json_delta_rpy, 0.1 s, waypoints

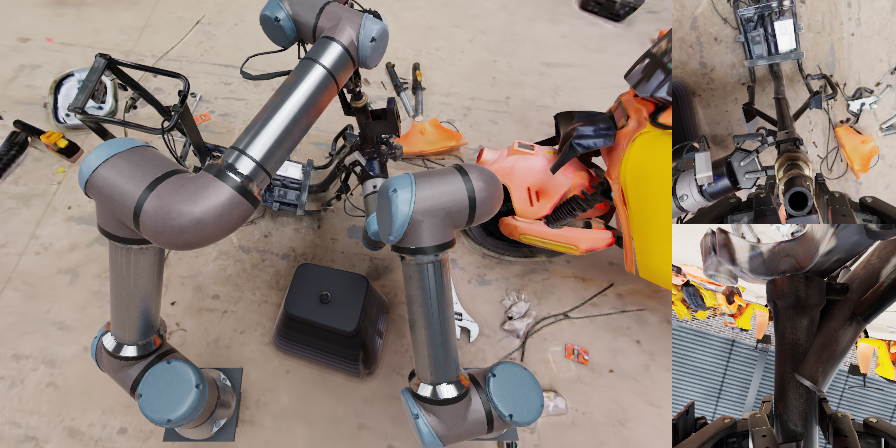R 682 -78 414, 99 8 8, -6 96 -27, 42. L 670 -25 600, 9 -27 -96, 94 -30 17, 36. Camera -91 31 1201, 51 -2 -86, 0 -100 2

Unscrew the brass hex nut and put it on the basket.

{"right": {"position": {"x": -0.7, "y": -0.3, "z": -0.2}, "rotation": {"roll": 0.0, "pitch": 0.3, "yaw": 0.6}, "grip": 0.03}, "left": {"position": {"x": -4.1, "y": 7.4, "z": 30.6}, "rotation": {"roll": 0.1, "pitch": 0.1, "yaw": 0.8}, "grip": 0.00}}
